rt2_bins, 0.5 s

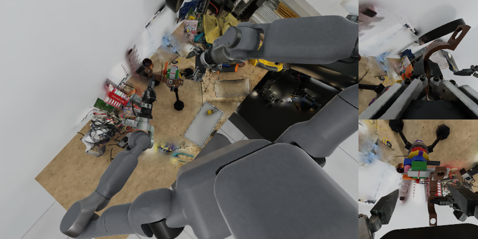R 447 -56 327, 27 46 -84, -91 42 -7, 88. L 484 90 286, 84 -54 2, -33 -48 81, 7. Camera 172 95 1094, 11 -5 -99, -39 -92 0

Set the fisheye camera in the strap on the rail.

0 128 128 128 128 128 128 0 128 128 128 128 128 128 201
